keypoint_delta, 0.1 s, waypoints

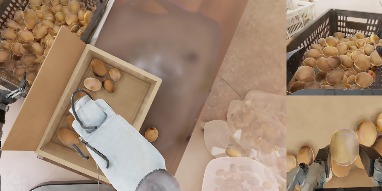R -50 888 -54, -2 100 -2, -73 -3 -68, 41. L -362 898 106, 16 27 95, 99 0 -17, 101. Camera 1000, 12 99 2, 99 -12 0

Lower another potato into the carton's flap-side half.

R494513505490499492506499508
